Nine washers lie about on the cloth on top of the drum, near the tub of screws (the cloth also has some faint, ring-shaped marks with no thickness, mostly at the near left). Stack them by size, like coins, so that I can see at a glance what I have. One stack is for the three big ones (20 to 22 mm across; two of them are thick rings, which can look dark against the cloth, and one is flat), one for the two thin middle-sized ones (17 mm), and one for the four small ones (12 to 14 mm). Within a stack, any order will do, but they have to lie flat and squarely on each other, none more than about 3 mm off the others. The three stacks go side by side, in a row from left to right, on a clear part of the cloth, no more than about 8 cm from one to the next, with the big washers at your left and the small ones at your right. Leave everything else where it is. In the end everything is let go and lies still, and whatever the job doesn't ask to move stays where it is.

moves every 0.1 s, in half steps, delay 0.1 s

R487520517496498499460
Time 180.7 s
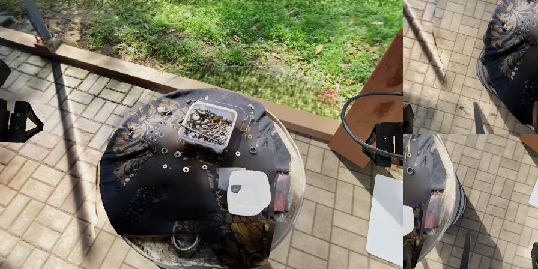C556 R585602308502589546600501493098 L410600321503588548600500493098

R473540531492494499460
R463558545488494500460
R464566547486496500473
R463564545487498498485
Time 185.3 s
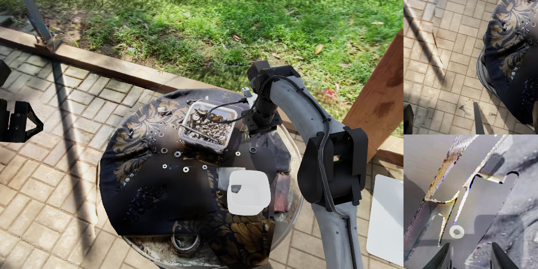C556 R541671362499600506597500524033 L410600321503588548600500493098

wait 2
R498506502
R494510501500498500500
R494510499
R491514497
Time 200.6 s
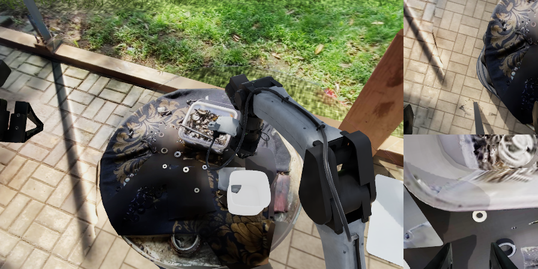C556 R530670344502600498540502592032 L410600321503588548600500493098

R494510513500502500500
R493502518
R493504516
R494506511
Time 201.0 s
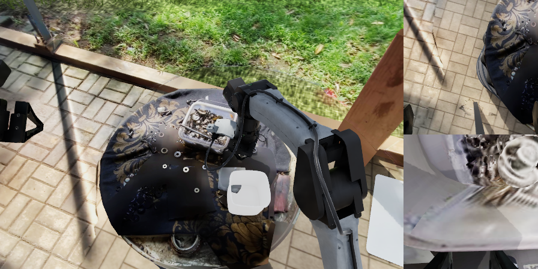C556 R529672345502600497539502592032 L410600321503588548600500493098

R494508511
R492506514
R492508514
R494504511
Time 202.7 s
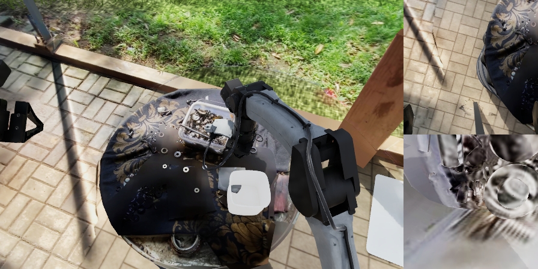C556 R528675348503600498539500592014 L410600321503588548600500493098

R500504498498502500494
R499504496
R500504498
R500504498
R501472494498502500504
R503442491
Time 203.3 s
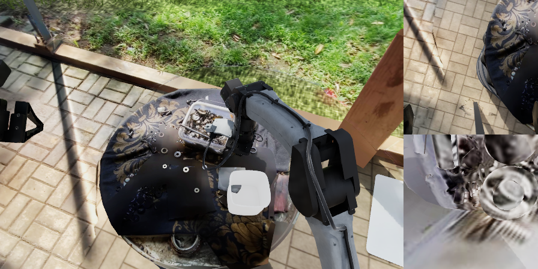C556 R528674348503600498539501592012 L410600321503588548600500493098

R487418470502510502500
R468404455507518503500
R455418431507526503500
R451434421507532505500
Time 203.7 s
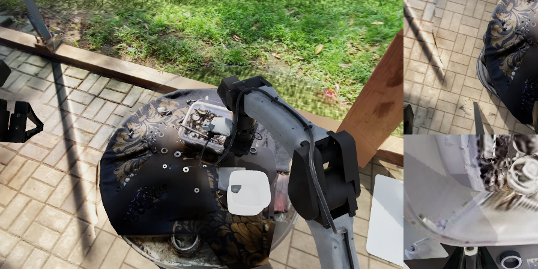C556 R524666341504600496543502590012 L410600321503588548600500493098

R457460418505536503500
R473476442502530502500
R473480442502532502500
R470478436503534504500
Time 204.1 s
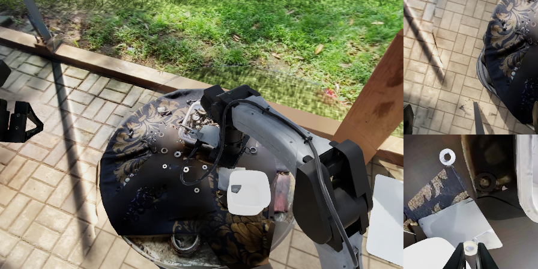C556 R517665331504600496553501585012 L410600321503588548600500493098

R462474423503536504500
R471470442505530505500
R470474444505532505500
R467478439503534506500
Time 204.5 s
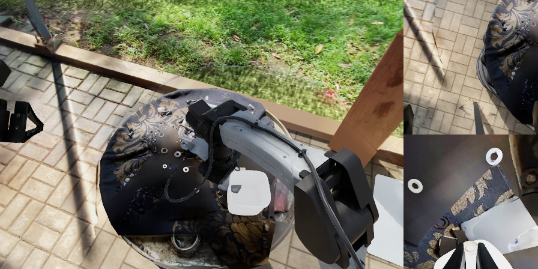C556 R511664321504600497563500578012 L410600321503588548600500493098

R464482433503536504500
R472478448503528504500
R478488478503520506500
R482496501503514506500
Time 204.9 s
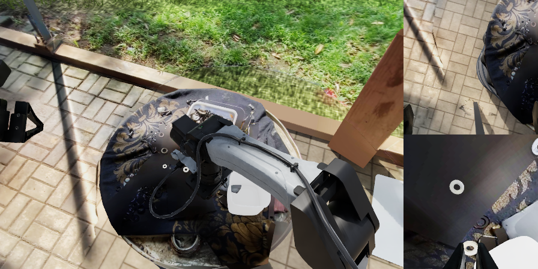C556 R504665313504600497571499571012 L410600321503588548600500493098

R483502509501510504500
R483506509501506504500
R481510509
R483508507
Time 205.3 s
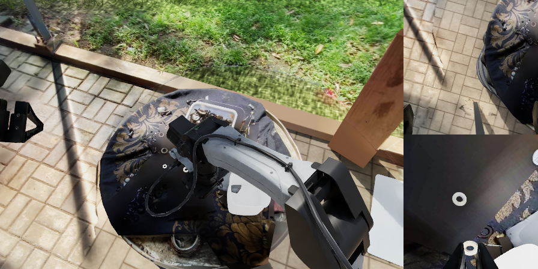C556 R502667315504600498573499569012 L410600321503588548600500493098

R483504507
R483504509
R483504509
R483504507
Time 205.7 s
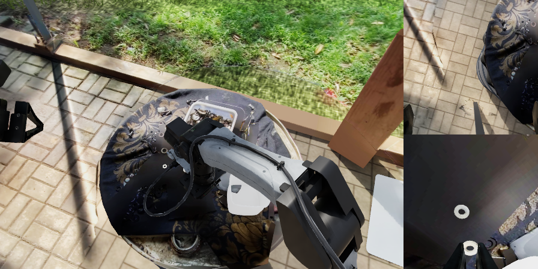C556 R501669316503600498572499569012 L410600321503588548600500493098

R487502504
R489496504
R492492503
R492492503
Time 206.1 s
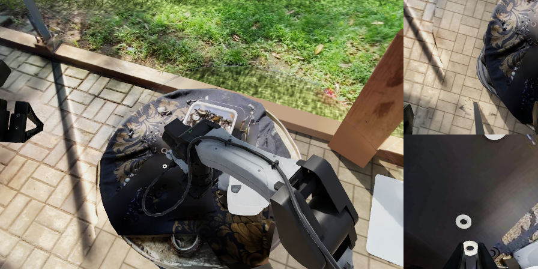C556 R500671316504600498572499569012 L410600321503588548600500493098

R494492501
R494492501
R494492501
R494492501
R494492501
R494492501
R494492501
R494492501
R494492501
R494492501
R494492501
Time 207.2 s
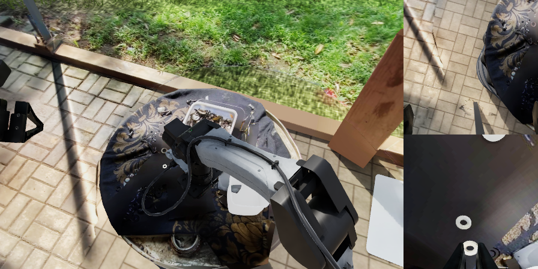C556 R500671316503600498573499568012 L410600321503588548600500493098

R496492501
R496494501
R498494502
R498494502
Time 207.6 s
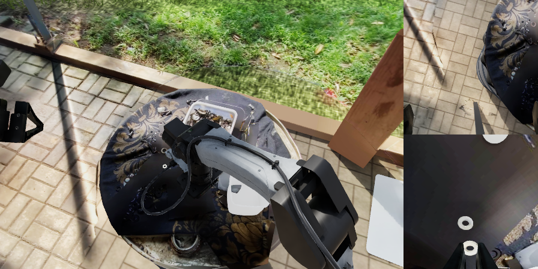C556 R499670316502600498574500568012 L410600321503588548600500493098

R498494502
R500496500
R500496500
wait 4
R498502500
R494508503
R492512503
R491516504498498498500
R491522504
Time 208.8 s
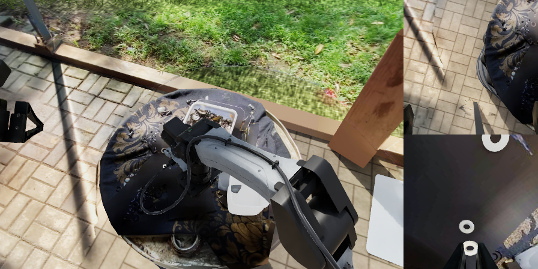C556 R498670317501600499573500568012 L410600321503588548600500493098

R492526503
R498522500
R498516500
R498512500
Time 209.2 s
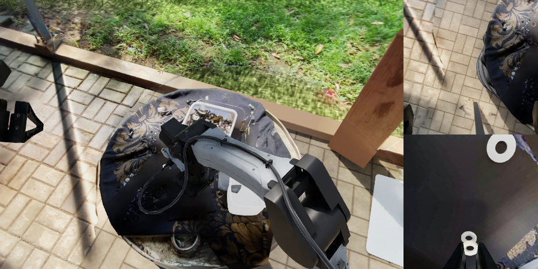C556 R497672318502600498573500568012 L410600321503588548600500493098

R498510500
R500510498
R502506498
hold
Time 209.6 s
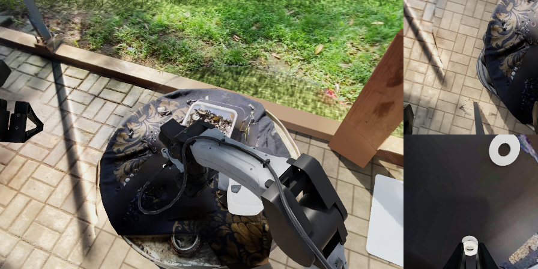C556 R497673318502600498573500568012 L410600321503588548600500493098

hold
R502502500500500498515
R502502500500500498515
R502502500500500500509
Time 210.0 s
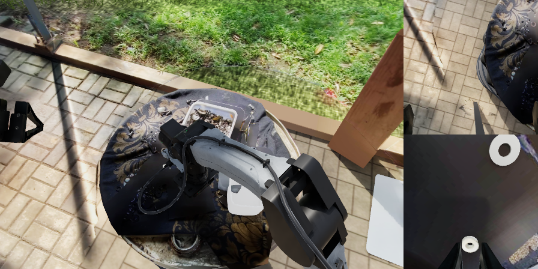C556 R496673318502600498573500568026 L410600321503588548600500493098

hold
hold
R504502497
R505476495
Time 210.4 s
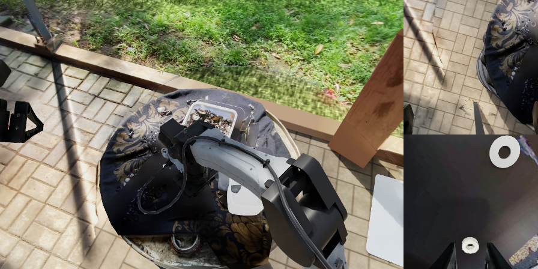C556 R496673318502600498573500568026 L410600321503588548600500493098

R507448495
R526420508502506500515
R537402528507512505515
R557422545509518506507
R572444562512524508500
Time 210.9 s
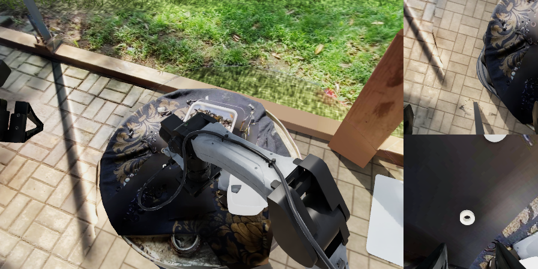C556 R501665318504600495575500566040 L410600321503588548600500493098

R578468559511526506500
R580484551507524503500
R583492542504524501500
R582494540504524501500
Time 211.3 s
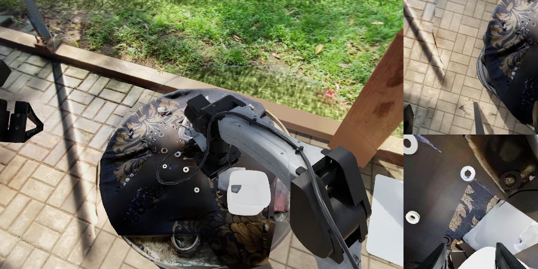C556 R512664328501600498584500554040 L410600321503588548600500493098

R585494542504524501500
R585494542504524499500
R582494540504522499500
R583498542504522499500
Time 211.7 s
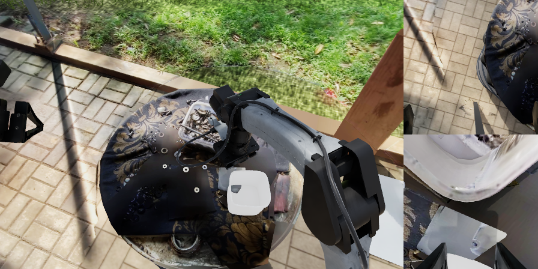C556 R524666335500600499590500543040 L410600321503588548600500493098

R583504544504524499500
R581508542504522499500
R558508530502516498500
R545518526500512498500
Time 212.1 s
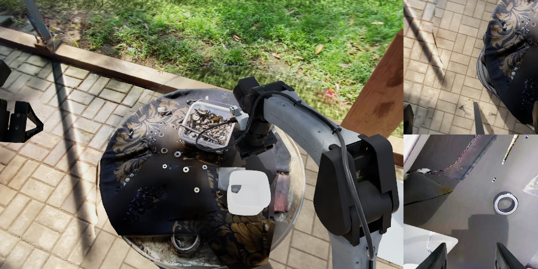C556 R536666342499600501595500531040 L410600321503588548600500493098

R536522530500510498500
R535522534502510498500
R534516531502510498500
R520516523502506498500
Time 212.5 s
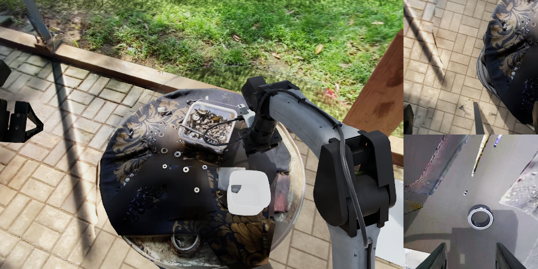C556 R539670345500600501596500528040 L410600321503588548600500493098

R509516519
R505516515
R504514513
R504514511
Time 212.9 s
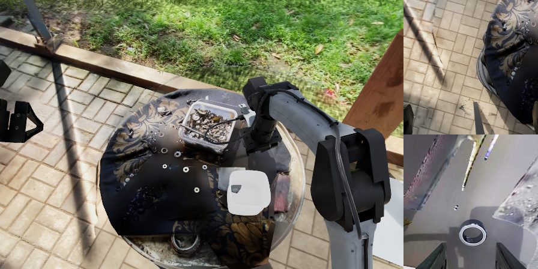C556 R539672347500600501596500527040 L410600321503588548600500493098

R502514514502502498500
R504516513
R506512511
R505506507
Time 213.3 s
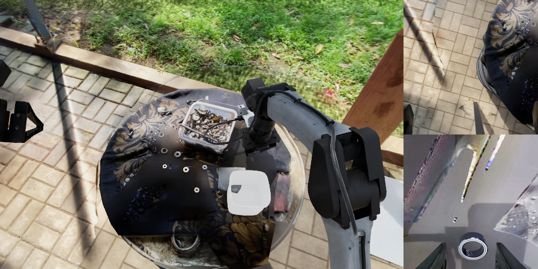C556 R539675348500600501596500527040 L410600321503588548600500493098

R505502507
R505502507
R507502507
R507502505
R507502505
R507502505
R507502505
R507502505
R505502505
R505502503
R504502501
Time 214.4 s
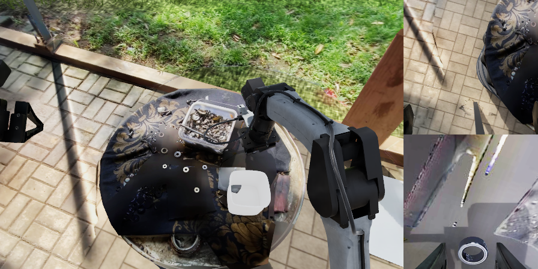C556 R539675349499600501596500527040 L410600321503588548600500493098

R504502501
R504502501
R504502501
R504502501
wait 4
R502502500500500500474
R502504500500498500474
R502504498498498500487
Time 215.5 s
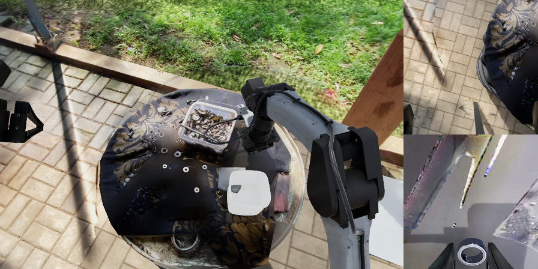C556 R539675349500600502596500527021 L410600321503588548600500493098

R501504496498498500493
R501504496498498500493
R501504496498498500493
R501476494
R503448491
R491408485
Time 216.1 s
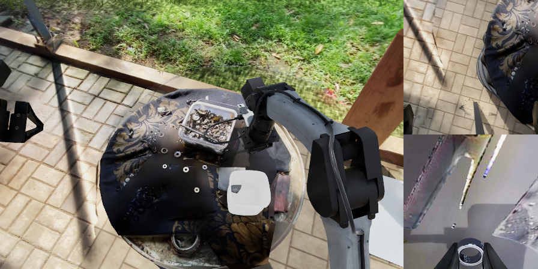C556 R539673348500600500596500527021 L410600321503588548600500493098

R477382484504496501490
R453398478509488503490
R426420473513480506504
R416440462511476504500
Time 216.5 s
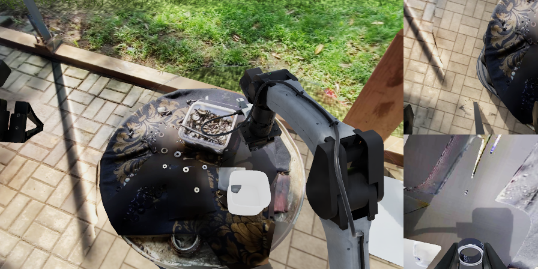C556 R534663345501600498595500531021 L410600321503588548600500493098

R419454454507474503500
R424464451505476503490
R428468448503476504490
R427470444502476502504
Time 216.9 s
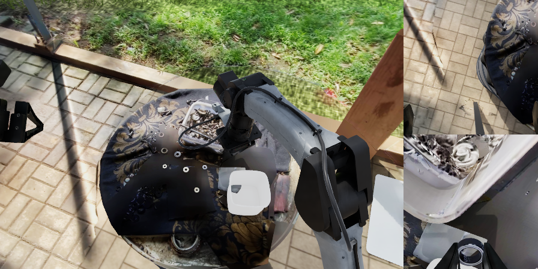C556 R520661340500600500590500544021 L410600321503588548600500493098

R427472444502476502500
R427474444503476504500
R427474446503478504490
R428476448503478504504
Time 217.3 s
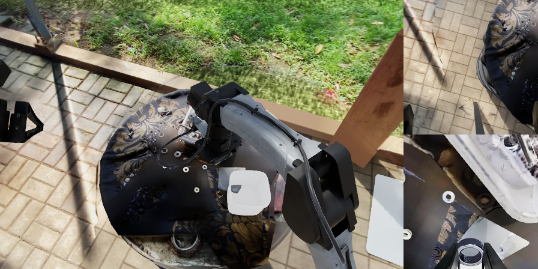C556 R507661332501600500583500555021 L410600321503588548600500493098

R424476451503478504500
R423478453503478504500
R421482455503478504490
R423496455498478500490
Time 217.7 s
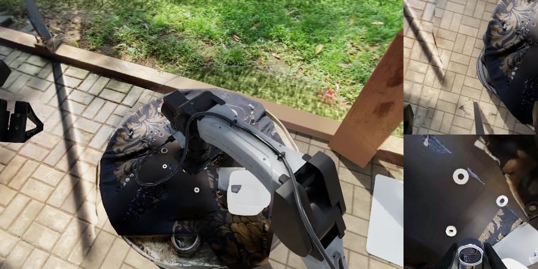C556 R494659325498600503576500566021 L410600321503588548600500493098

R429516454496478499504
R429526458498480500500
R442526462498482500500
R454530482500488502500
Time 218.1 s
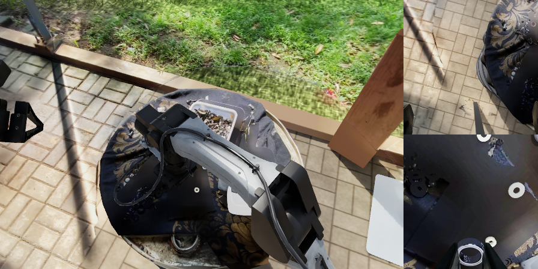C556 R483663318500600500568500573021 L410600321503588548600500493098

R467530498500492502490
R479530506500496502504
R483526505
R482518503
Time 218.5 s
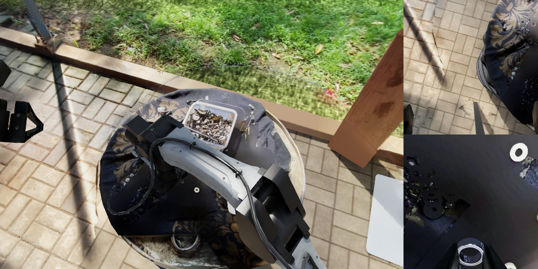C556 R479670319500600501567500575021 L410600321503588548600500493098

R482512501500496502490
R482508501
R484504499500496502504
R485504497
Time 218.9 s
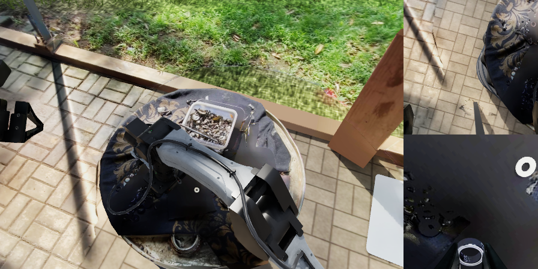C556 R477673320500600501567500575021 L410600321503588548600500493098

R485506495
R485508495
R485506495
R489502494
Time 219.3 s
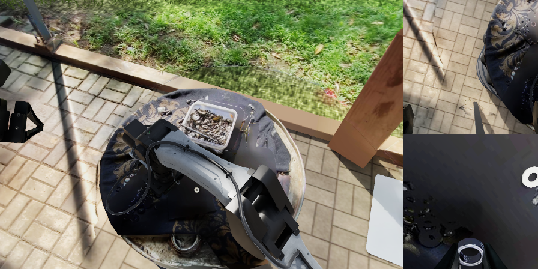C556 R476675320500600501566500575021 L410600321503588548600500493098

R491496494
R493496493
R493496493
R493496493
R493496493
R493496493
R493496493
R493496493
R493496493
R493496493
R493496493
R493496493
R493496493
R493496493
R493496493
R493496493
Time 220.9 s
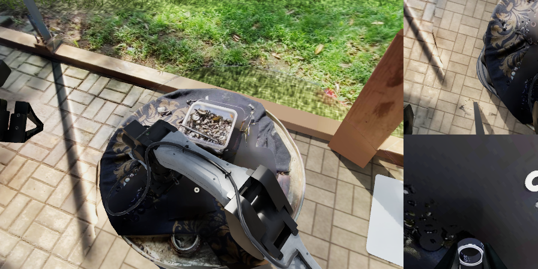C556 R476675320499600501566500575021 L410600321503588548600500493098

R495496497
R498496498
hold
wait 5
R498498500500498500514
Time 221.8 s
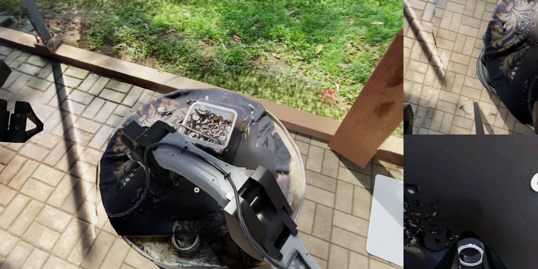C556 R475674320499600501566500575021 L410600321503588548600500493098

R498498500500498500514
R500498500500498500509
R501502496
R503504495
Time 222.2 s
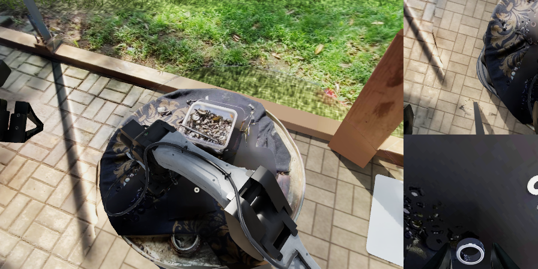C556 R475674320499600502566500575034 L410600321503588548600500493098

R503504495
R505474495500498500500
R507444493503498504500
R505442495
R504416497508498509500 L514514501496504501460
R506388497510498512500 L529526503494508503460
R506368499513498514500 L539540503491510504460
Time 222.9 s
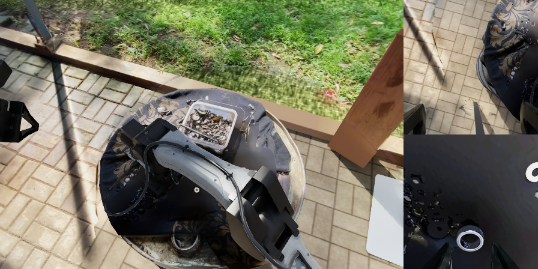C556 R477669319500600500566500576034 L412601321505588547599500490059

R503384504513498514500 L527534501492504503477
R519396503513504514500 L531540503491504504489
R542408499512508512500 L541550505489508506500
R562408493512512510500 L556562504485512507500
